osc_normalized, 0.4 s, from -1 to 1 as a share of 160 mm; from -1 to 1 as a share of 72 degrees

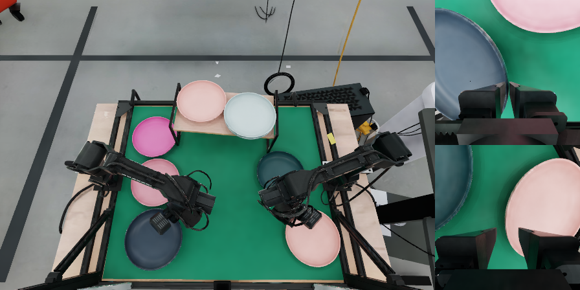R -132 -259 66, -28 -25 -93, -69 -62 37, 29. L -152 172 78, -27 26 -93, 68 -63 -38, 4. Camera -238 11 906, 41 1 -91, 1 -100 -1

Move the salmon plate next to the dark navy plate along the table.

[-0.017, -0.022, -0.067, -0.001, -0.001, 0.000, 0.24, 0.005, -0.003, -0.072, 0.002, 0.003, -0.009, 1.00]
